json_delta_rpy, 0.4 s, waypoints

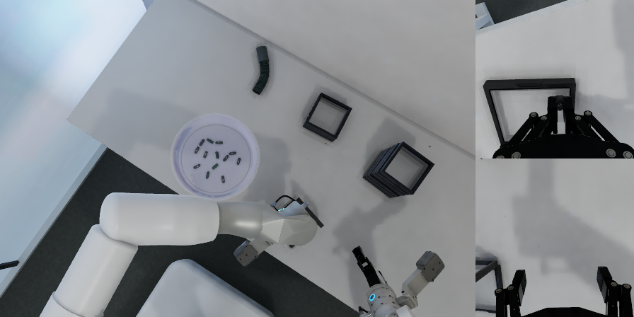R 469 -225 97, 36 12 -93, -30 -92 -24, 72. L 443 -2 21, 0 0 -100, 29 96 0, 6. Camera 397 95 1158, 11 7 -99, 53 -85 0

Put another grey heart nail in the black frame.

{"right": {"position": {"x": 0.1, "y": -0.1, "z": 0.0}, "rotation": {"roll": -0.1, "pitch": 0.0, "yaw": 0.0}}, "left": {"position": {"x": 0.1, "y": 0.3, "z": -1.1}, "rotation": {"roll": 0.0, "pitch": 0.0, "yaw": 0.4}, "grip": 0.29}}
